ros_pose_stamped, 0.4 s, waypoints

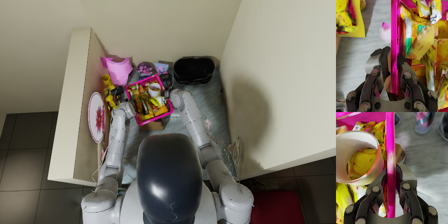R 645 -3 243, 58 39 -71, 32 -91 -24, 14. L 584 206 244, 61 3 -79, 33 -92 22, 10. Camera 34 -15 1384, 38 0 -92, -5 -100 -2
right_pose: {position: {x: 0.6448, y: -0.0027, z: 0.2431}, orientation: {x: -0.919, y: -0.114, z: -0.336, w: 0.173}}
right_gripper: {position: 0.0135}
left_pose: {position: {x: 0.5837, y: 0.2061, z: 0.2436}, orientation: {x: 0.925, y: 0.194, z: 0.321, w: 0.053}}
left_gripper: {position: 0.0104}

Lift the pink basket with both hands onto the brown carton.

right_pose: {position: {x: 0.6450, y: -0.0052, z: 0.2425}, orientation: {x: -0.919, y: -0.113, z: -0.335, w: 0.172}}
right_gripper: {position: 0.0285}
left_pose: {position: {x: 0.5817, y: 0.2090, z: 0.2435}, orientation: {x: 0.926, y: 0.195, z: 0.319, w: 0.054}}
left_gripper: {position: 0.0215}
